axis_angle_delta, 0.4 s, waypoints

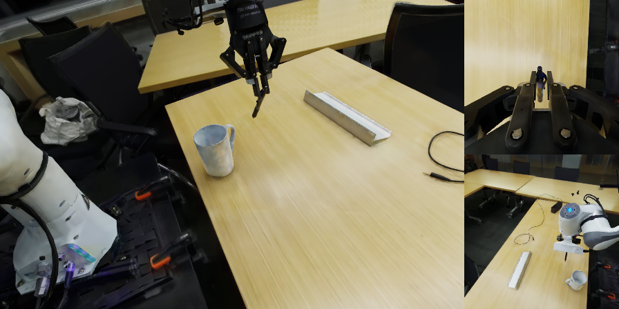R 466 -34 269, -8 -34 -94, -100 4 7, 15. Camera 255 -492 556, 19 72 -66, 90 -40 -18

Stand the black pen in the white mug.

position: -6.3 4.7 1.4; rotation: -0.91 -0.07 -0.40 12.7; gripper: 0.0
